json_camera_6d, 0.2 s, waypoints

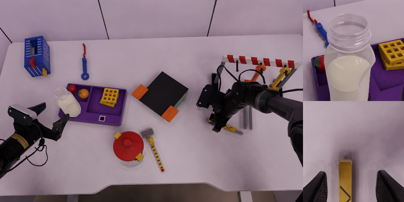R 209 51 875, -16 33 93, 43 -82 37, 40. L -299 35 808, 41 -56 72, 90 38 -21, 82. Camera 850, -3 -44 -90
{"right": {"position": [0.209, 0.051, 0.875], "rotation": [-0.886, -0.464, 0.011, 0.434, -0.820, 0.372], "gripper": 0.040}, "left": {"position": [-0.299, 0.035, 0.808], "rotation": [0.154, -0.738, -0.657, 0.901, 0.378, -0.214], "gripper": 0.082}}

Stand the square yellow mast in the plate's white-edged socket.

{"right": {"position": [0.209, 0.061, 0.886], "rotation": [-0.886, -0.463, 0.025, 0.436, -0.813, 0.385], "gripper": 0.040}, "left": {"position": [-0.299, 0.035, 0.808], "rotation": [0.153, -0.739, -0.656, 0.901, 0.378, -0.215], "gripper": 0.082}}
